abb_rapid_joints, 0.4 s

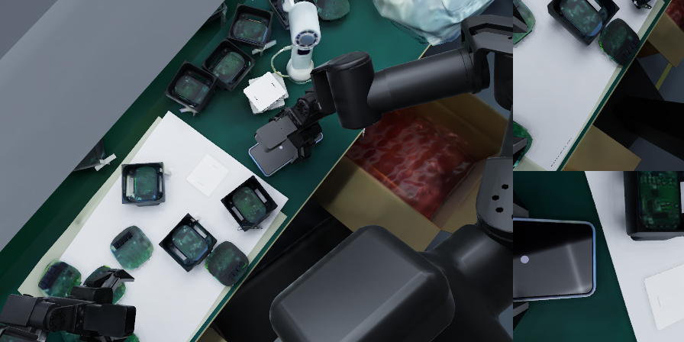R joints -56 -58 88 -117 -23 45 35, 338 -159 8, 0 34 -94, 100 -2 -1, 79. L joints -24 91 -47 -121 6 -15 -71, 239 295 141, -27 -32 -91, -77 64 0, 94. Camera 167 46 1052, 15 -11 -98, -59 -81 0
T_ROB_R: MoveAbsJ [-56.2,-57.7,87.6,-117.1,-23.2,45.4,35.3], vmax, fine, tool0;
T_ROB_R: g_MoveTo 78.7;
T_ROB_L: MoveAbsJ [-24.1,91.4,-47.4,-121.2,6.4,-15.1,-70.6], vmax, fine, tool0;
T_ROB_L: g_MoveTo 94.2;

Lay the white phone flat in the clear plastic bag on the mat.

T_ROB_R: MoveAbsJ [-58.9,-61.0,86.0,-122.2,-24.8,48.2,37.6], vmax, fine, tool0;
T_ROB_R: g_MoveTo 59.9;
T_ROB_L: g_MoveTo 94.3;
